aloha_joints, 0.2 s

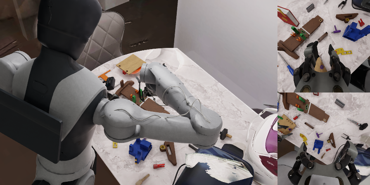R joints 7 -22 0 -133 -7 50 72, 360 -211 246, 37 7 -93, 28 -96 4, 121. L joints 97 -77 -69 -118 76 -37 -42, 319 -5 122, 40 -75 -53, -88 -48 2, 31. Camera -613 -669 1398, 60 35 -72, 50 -87 0
[1.685, -1.338, -1.200, -2.062, 1.330, -0.638, -0.728, 0.25, 0.115, -0.377, 0.007, -2.324, -0.123, 0.865, 1.251, 1.00]

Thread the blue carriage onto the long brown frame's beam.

[1.653, -1.340, -1.153, -2.015, 1.342, -0.678, -0.698, 0.25, 0.115, -0.377, 0.007, -2.324, -0.123, 0.865, 1.251, 1.00]
